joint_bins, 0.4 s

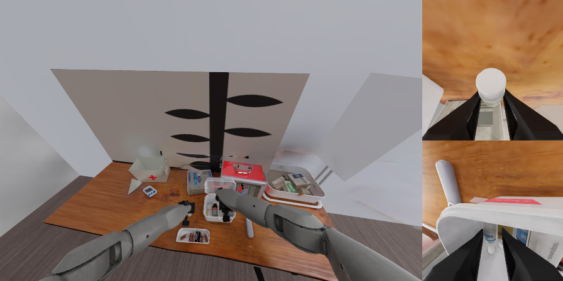R joints -47 -12 89 49 53 32 72, 557 -76 58, -4 -36 -93, 9 93 -36, 35. L joints 33 36 -74 -66 -92 -22 30, 583 224 33, 41 -1 -91, 1 100 0, 40. Torso joints -150. Base. Camera 151 59 975, 81 0 -58, 1 -100 0

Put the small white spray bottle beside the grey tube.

129 128 128 126 130 130 126 0 128 127 128 129 128 128 128 163 128 128 128 128
